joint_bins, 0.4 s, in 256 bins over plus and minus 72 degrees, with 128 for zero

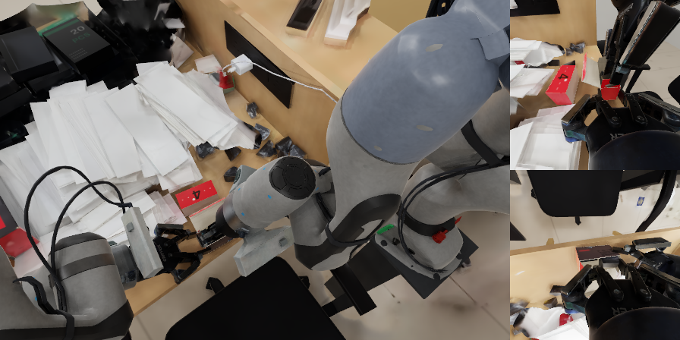R joints -81 -12 144 -162 1 198 66, 235 -46 63, 28 34 -90, -3 94 35, 41. L joints -27 25 -21 -142 -121 136 -9, 244 -18 35, -11 -86 -50, -99 13 0, 43. Camera -7 18 810, 38 -29 -88, -59 -80 1

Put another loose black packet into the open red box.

128 128 128 128 128 128 128 1 128 128 128 128 128 128 128 125
